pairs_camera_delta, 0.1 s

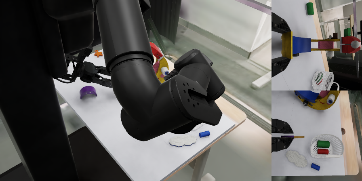R 139 53 1009, 2 38 93, 66 69 -30, 11. L -88 -50 1229, 86 20 48, 25 66 -71, 61. Camera 898, 0 -73 -68

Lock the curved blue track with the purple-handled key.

R: position x=+0 y=+0 z=+0 grip=-11 | L: position x=-2 y=+1 z=+1 rotation rx=+0.0 ry=+0.9 rz=-1.0 grip=-41
